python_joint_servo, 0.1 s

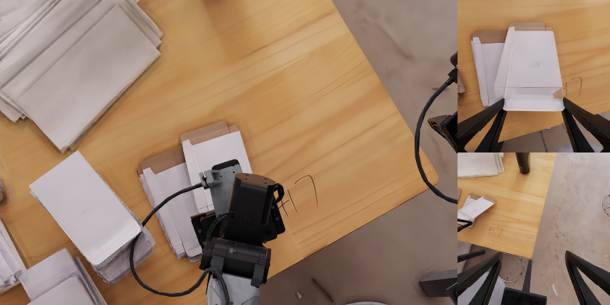R joints -4 68 78 -69 -9 -14, 278 -303 267, 52 12 -84, 21 -98 -1, 98. L joints -43 106 75 -37 -7 -29, 325 33 86, 36 -18 -92, -23 -97 10, 84. Camera 206 120 1264, 17 -11 -98, -52 -86 0
right.servo_j([-0.075, 1.191, 1.362, -1.199, -0.160, -0.239])
right.gripper.move(0.098)
left.servo_j([-0.753, 1.845, 1.313, -0.644, -0.116, -0.512])
left.gripper.move(0.084)

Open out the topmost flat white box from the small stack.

right.servo_j([0.105, 1.156, 1.004, -0.858, -0.346, -0.480])
left.servo_j([-0.642, 1.911, 1.459, -0.792, 0.287, 0.000])
left.gripper.move(0.082)
